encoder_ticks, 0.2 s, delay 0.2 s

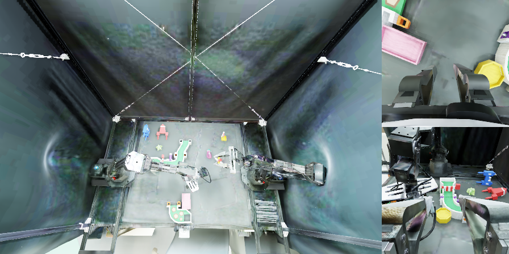R joints -19 -46 65 -68 -19 61, 35 -153 254, 1 98 -19, 100 0 4, 33. L joints -5 33 -20 -6 86 -31, -69 13 90, -9 19 -98, 90 44 0, 27. Camera -234 9 1226, 45 -1 -90, 2 -100 2
1828,1520,2788,1278,1829,2744,33,1989,2420,1822,1974,3026,1690,27

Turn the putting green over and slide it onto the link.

1831,1543,2784,1289,1825,2750,34,1910,2461,1761,1977,3051,1705,28
